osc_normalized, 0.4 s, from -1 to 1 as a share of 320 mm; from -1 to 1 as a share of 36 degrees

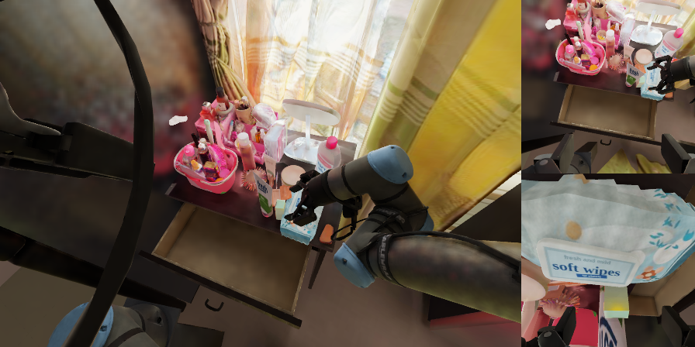R 381 46 91, 3 64 -77, -100 4 0, 87. L 174 211 512, 42 -1 -91, -2 -100 0, 88. Camera 57 11 696, 56 18 -81, 18 -98 -10

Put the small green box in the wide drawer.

[0.000, 0.009, -0.010, 0.000, 0.000, 0.000, -0.09, 0.000, 0.000, 0.000, 0.000, 0.000, 0.000, -1.00]
